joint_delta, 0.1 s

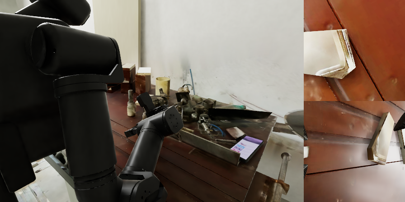R joints 8 -22 13 -124 15 25 78, 299 -22 24, 0 83 -56, 100 0 0, 36. L joints -60 84 -71 -138 127 59 52, 262 245 52, 18 -11 -98, -50 -87 0, 85. Camera -168 -558 478, 70 60 -39, 65 -76 0

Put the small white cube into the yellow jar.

R502489488489499514509501 L500500500500500500500501
